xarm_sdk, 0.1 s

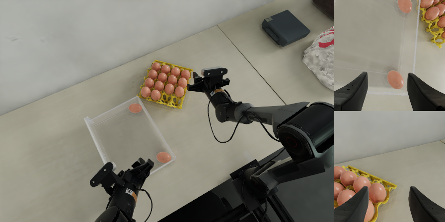R 424 -320 144, 91 -19 -37, -25 -96 -12, 48. L 214 55 169, 52 -29 -80, 17 -88 44, 47. Camera 117 -13 755, 35 -17 -92, -46 -89 -1
right.set_servo_cartesian([424.3, -320.4, 143.5, -162.7, -67.2, -30.4])
right.set_gripper_position(417)
left.set_servo_cartesian([214.2, 55.1, 168.8, 151.5, -24.1, 23.7])
left.set_gripper_position(409)

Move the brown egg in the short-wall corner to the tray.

right.set_servo_cartesian([407.3, -386.2, 163.1, -176.3, -64.7, -13.8])
right.set_gripper_position(408)
left.set_servo_cartesian([217.5, 20.7, 145.9, 167.1, -1.8, 38.2])
left.set_gripper_position(400)
